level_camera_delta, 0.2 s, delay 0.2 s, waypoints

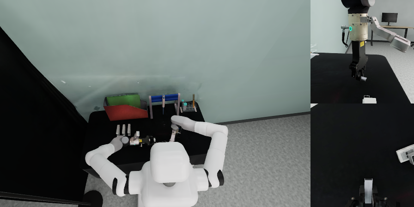R 154 1201 537, 4 100 -4, -94 5 33, 12. L -33 1158 496, 97 18 14, 14 0 -99, 32. Camera 1247, -2 79 62, 100 2 0

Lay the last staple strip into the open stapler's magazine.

R481497497497464499495 L500499501500500500501
